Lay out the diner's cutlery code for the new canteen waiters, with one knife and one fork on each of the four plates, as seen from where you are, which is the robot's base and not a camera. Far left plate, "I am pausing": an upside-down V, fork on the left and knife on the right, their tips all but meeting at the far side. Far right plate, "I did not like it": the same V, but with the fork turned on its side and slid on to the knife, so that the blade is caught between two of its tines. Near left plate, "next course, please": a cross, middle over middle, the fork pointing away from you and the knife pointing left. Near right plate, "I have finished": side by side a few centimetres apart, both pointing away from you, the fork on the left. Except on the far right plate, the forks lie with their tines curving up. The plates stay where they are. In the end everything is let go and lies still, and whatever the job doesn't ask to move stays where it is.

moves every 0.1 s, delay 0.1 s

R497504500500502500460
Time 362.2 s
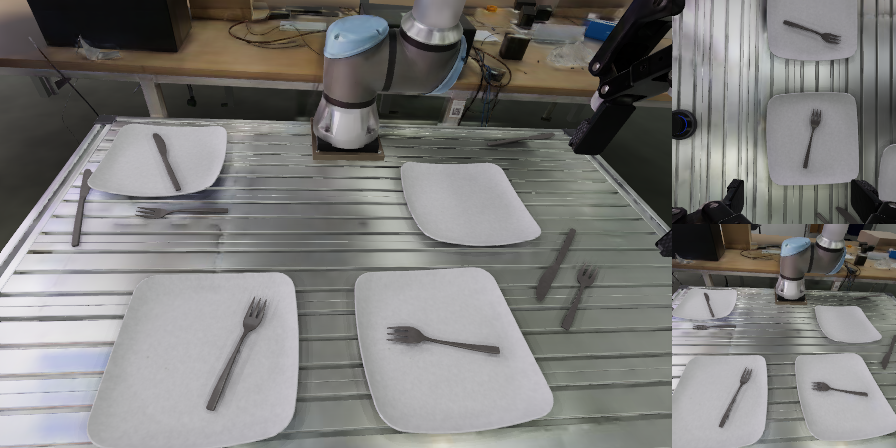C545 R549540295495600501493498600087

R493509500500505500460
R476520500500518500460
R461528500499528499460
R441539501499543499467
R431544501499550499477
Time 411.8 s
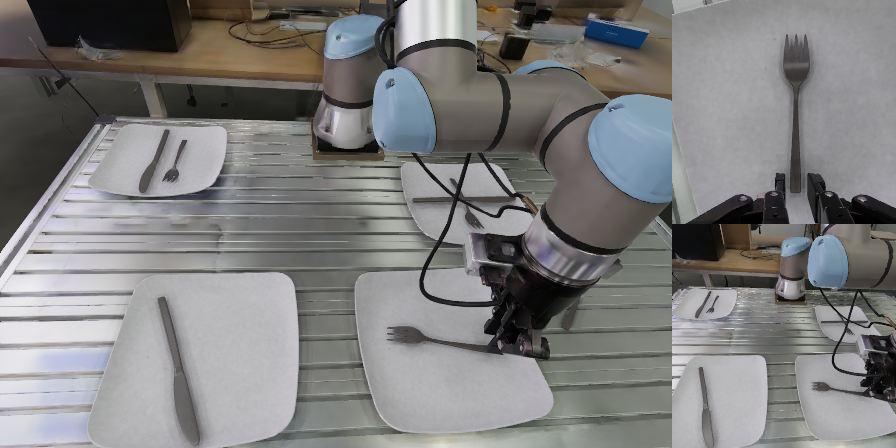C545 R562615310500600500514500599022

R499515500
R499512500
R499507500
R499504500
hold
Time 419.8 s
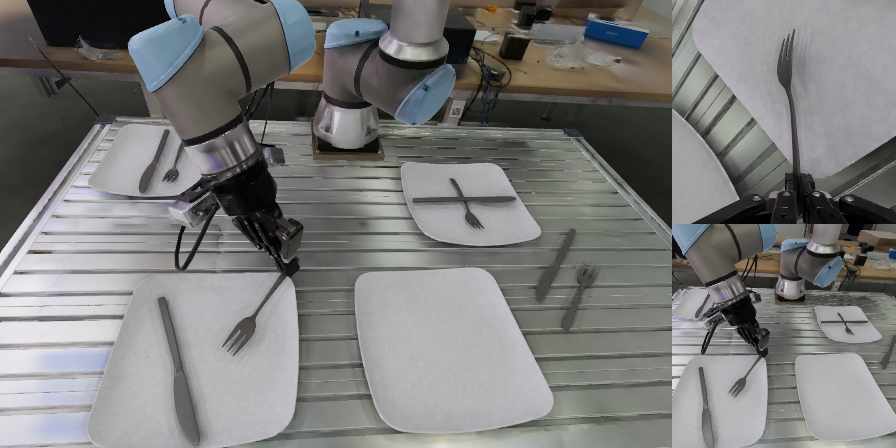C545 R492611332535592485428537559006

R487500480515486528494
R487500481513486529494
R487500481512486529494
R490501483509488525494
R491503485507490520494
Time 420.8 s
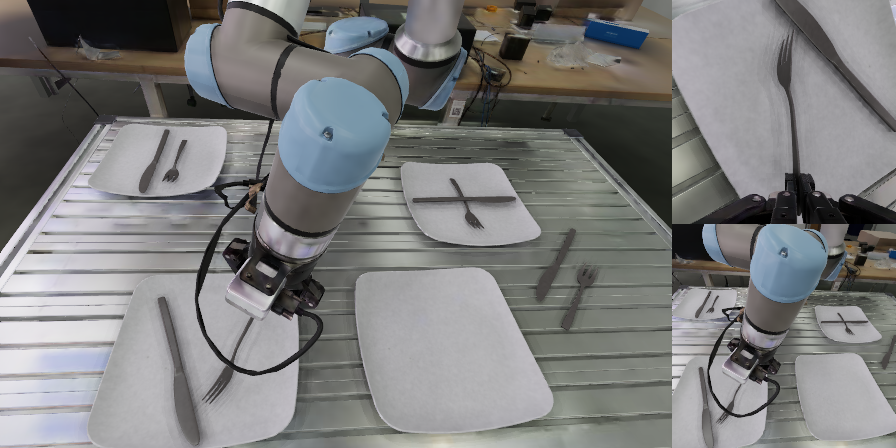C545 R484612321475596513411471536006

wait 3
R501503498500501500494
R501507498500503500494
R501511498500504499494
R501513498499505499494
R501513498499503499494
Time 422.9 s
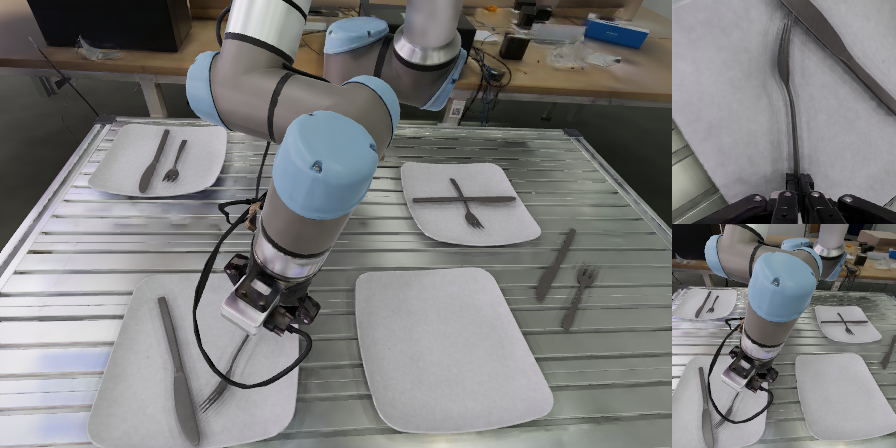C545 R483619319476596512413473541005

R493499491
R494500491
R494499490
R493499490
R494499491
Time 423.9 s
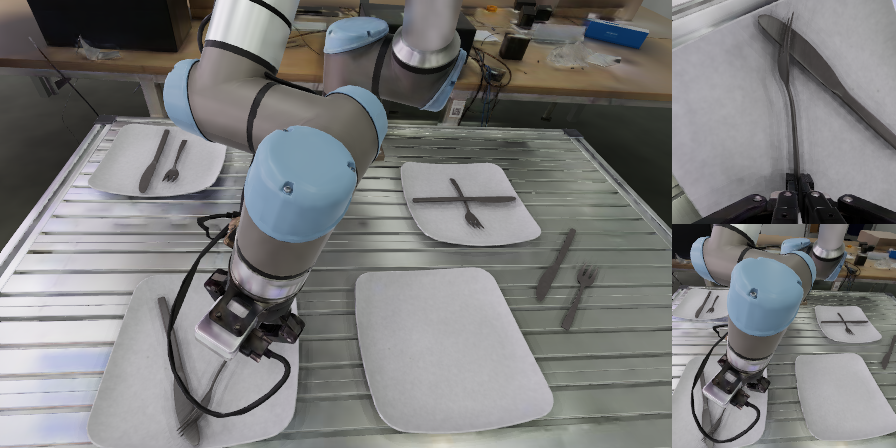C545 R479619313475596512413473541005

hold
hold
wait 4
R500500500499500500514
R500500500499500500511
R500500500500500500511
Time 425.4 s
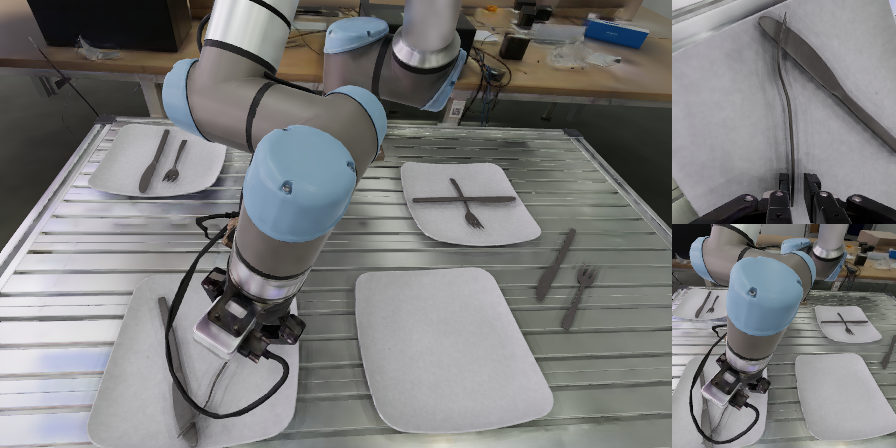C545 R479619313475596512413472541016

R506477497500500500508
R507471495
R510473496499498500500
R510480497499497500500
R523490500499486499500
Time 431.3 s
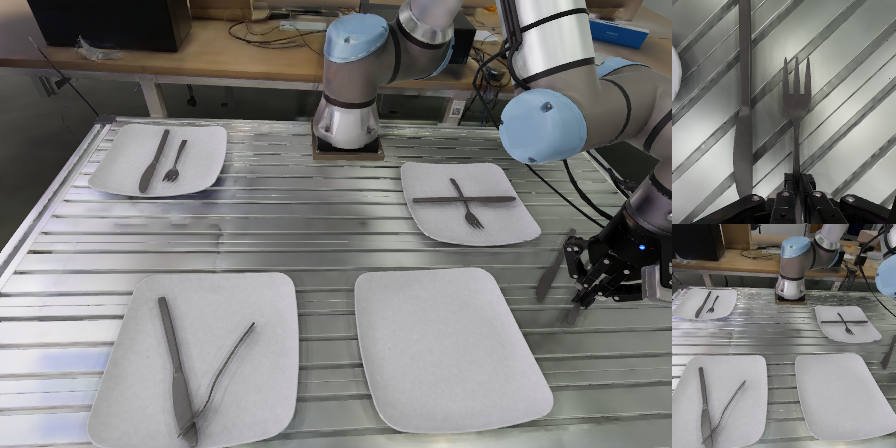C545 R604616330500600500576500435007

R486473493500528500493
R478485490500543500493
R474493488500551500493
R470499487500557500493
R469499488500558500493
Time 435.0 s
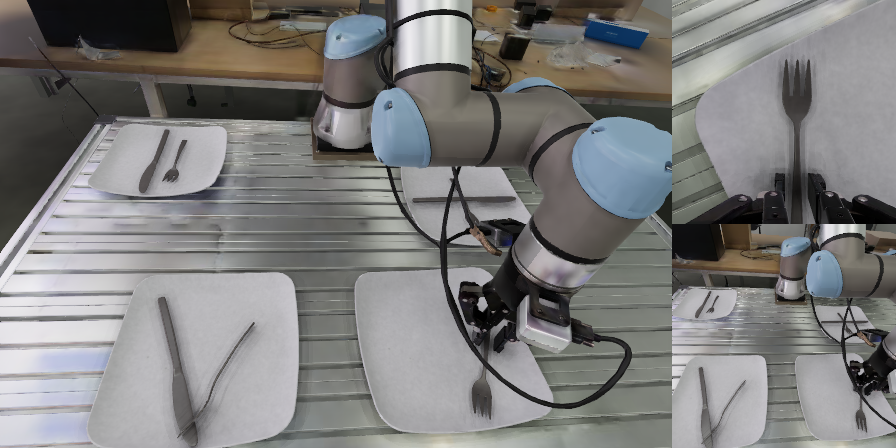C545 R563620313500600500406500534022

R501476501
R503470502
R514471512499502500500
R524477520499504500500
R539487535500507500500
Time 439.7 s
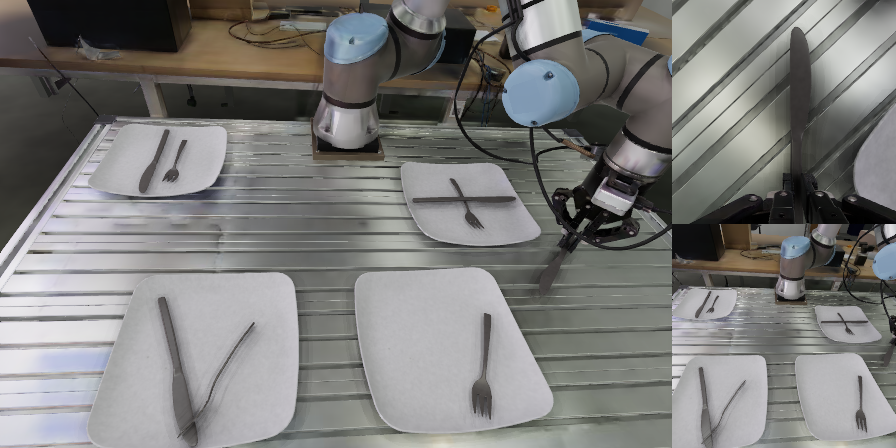C545 R612616359500600501423500564010

R471472483500487500490
R451484473500479500490
R441492469500474500490
R433498464500470500490
R432498463500470500490
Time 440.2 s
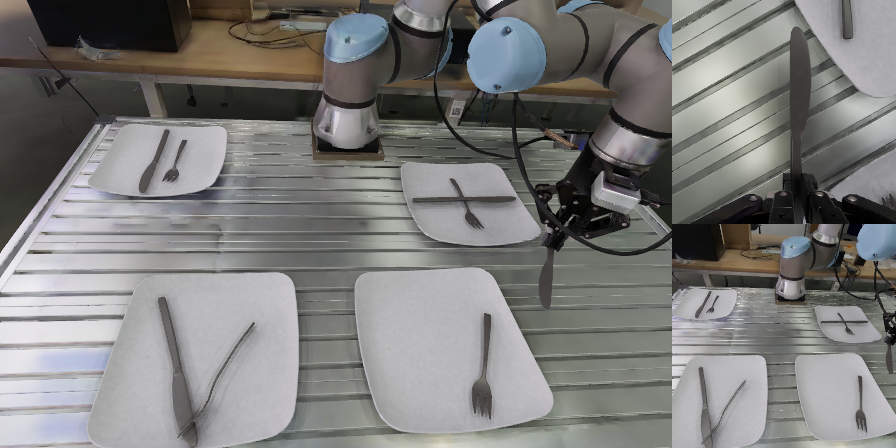C545 R594608348500600501408500539010

R430499463500470500490
R430499464499470500490
R430499463499470500490
R430499463500470500490
R431500463500470500490
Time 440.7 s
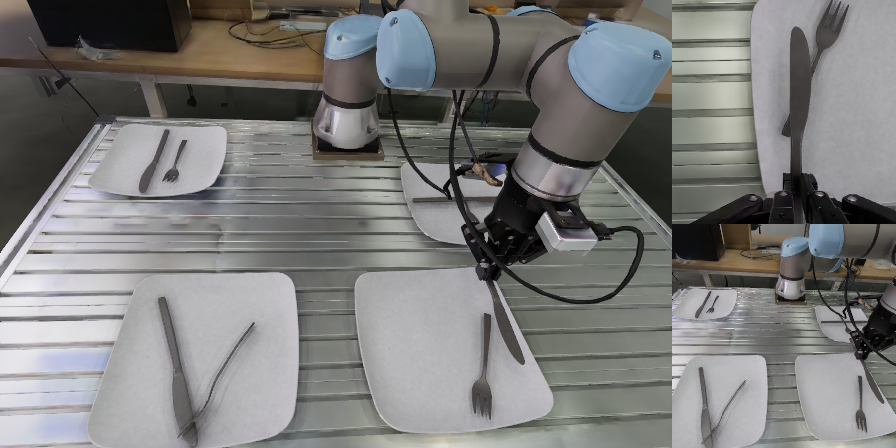C545 R562608331500600500400500492010

R432502464500470500490
R444507470500475500490
R454512474500480500490
R473516485500489500490
R485516491499494500490
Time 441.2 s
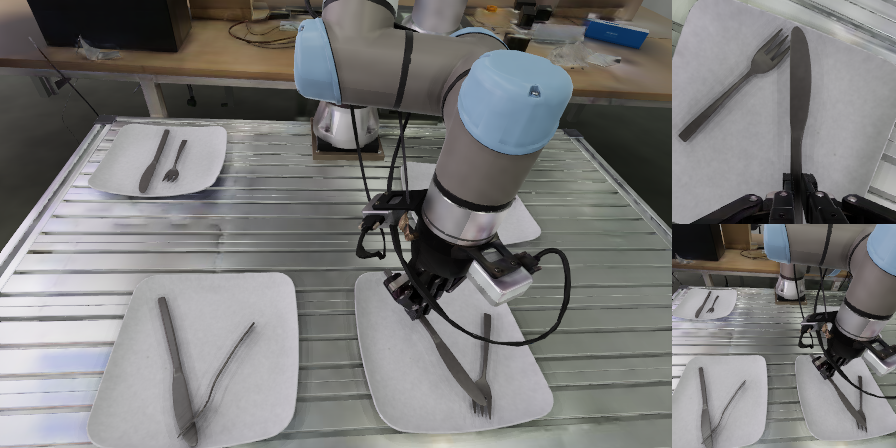C545 R535611317500600501412500453010

R496515497
R499514499
R500511500
R500508500
R500504500
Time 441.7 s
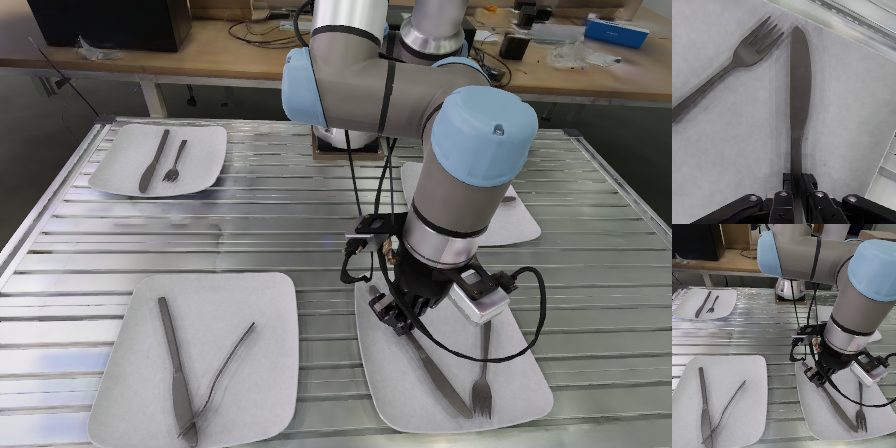C545 R533617316500600500413500450010

R500502500
hold
hold
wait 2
R500500500500500500514
R500500500500500500512
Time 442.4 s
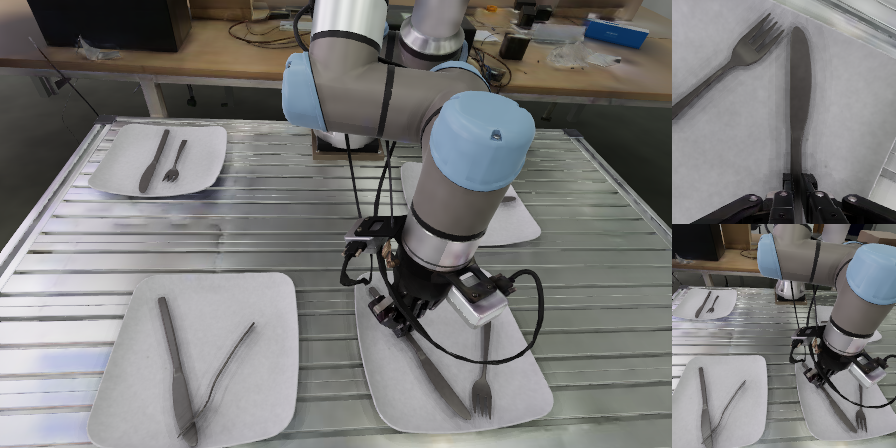C545 R533618316500600500413500450010

R500500500500500500512
hold
hold
hold
R500494500
R500488500
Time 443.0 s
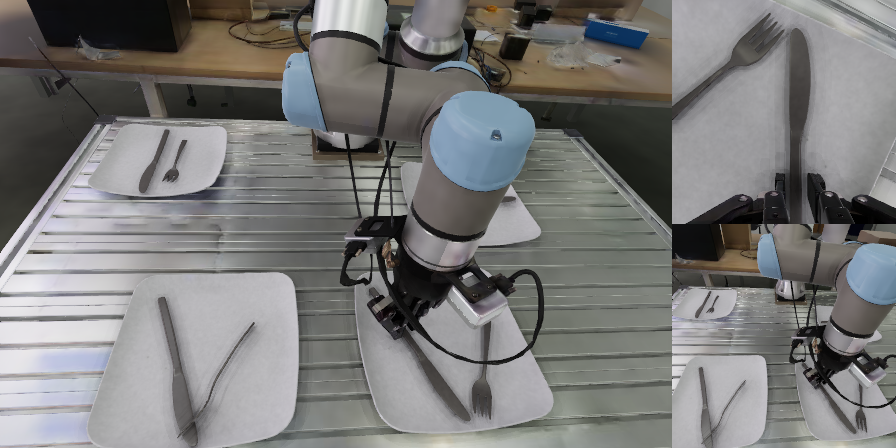C545 R533618316500600500413500450022

R500472501
R500462502
R498450516
R496447528
R493444547
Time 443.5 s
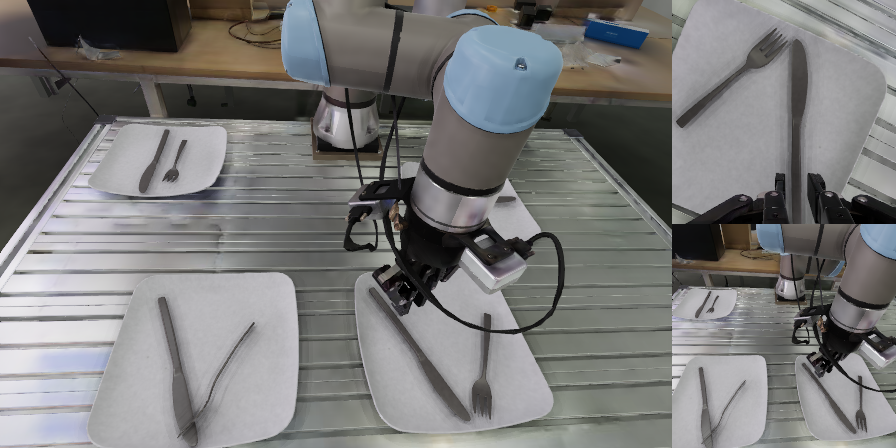C545 R533604320500600500413500450022

R492445557
R492451557
R493457549
R496471531
R498481518
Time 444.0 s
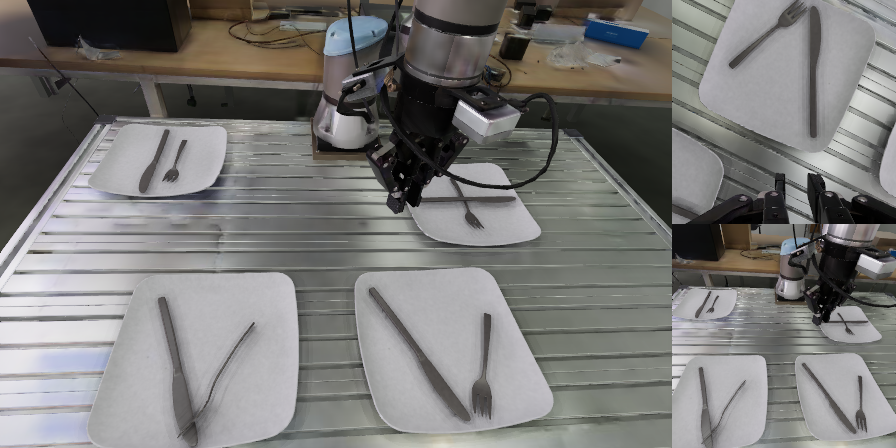C545 R529581343500600500413500450022

R500492505
R499495502
hold
hold
hold
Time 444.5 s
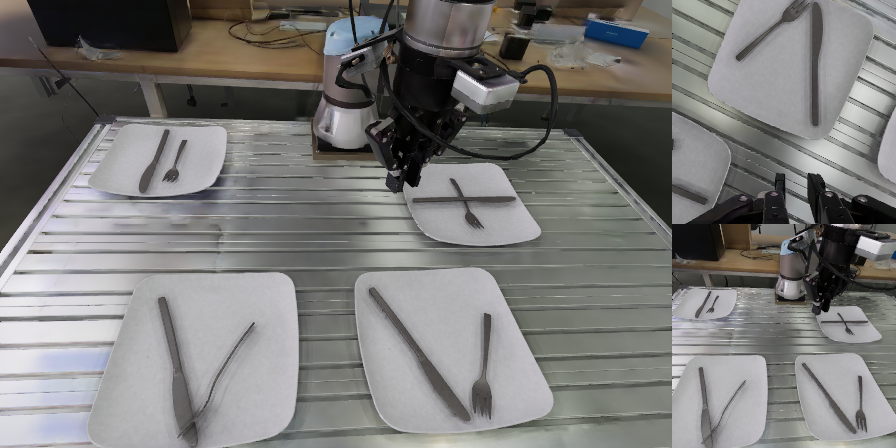C545 R529578346500600500413500450022

hold
hold
hold
hold
hold
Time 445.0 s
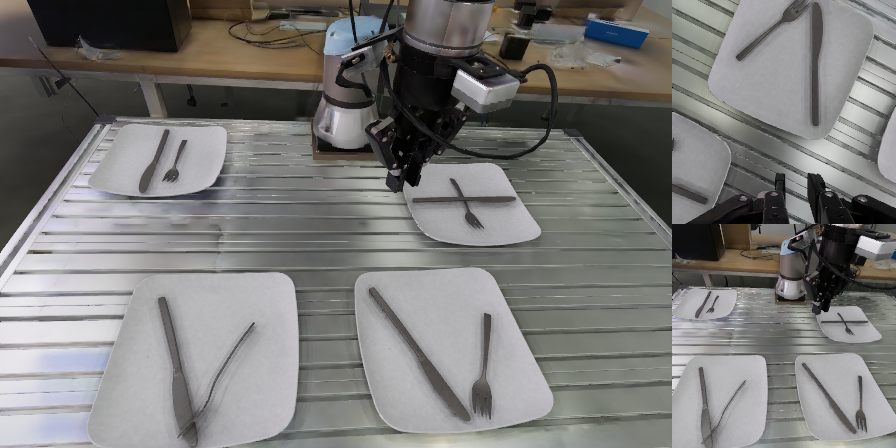C545 R529578346500600500413500450022

hold
hold
hold
hold
hold
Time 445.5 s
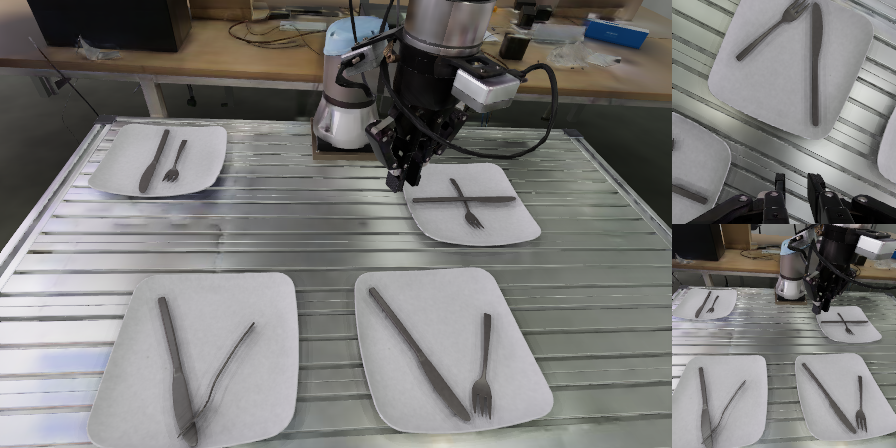C545 R529578346500600500413500450022

done
